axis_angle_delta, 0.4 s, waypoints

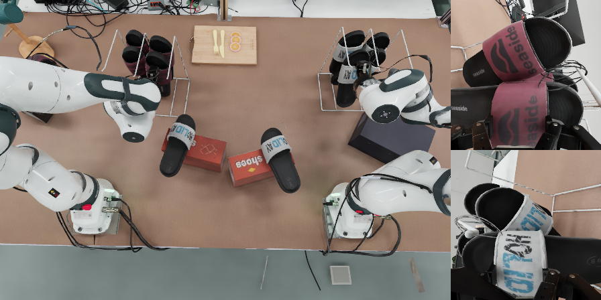R 477 -536 222, 82 -13 -56, -57 -16 -80, 59. L 471 277 205, 94 -3 -33, 31 -24 92, 67. Camera -167 -11 1108, 33 0 -95, 1 -100 1

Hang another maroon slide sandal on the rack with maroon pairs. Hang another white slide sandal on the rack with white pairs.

right position: 0.1 0.5 0.1; rotation: 0.78 -0.58 0.23 0.5; gripper: 1.9
left position: -0.2 0.2 0.3; rotation: 0.70 -0.32 0.63 1.2; gripper: 2.8
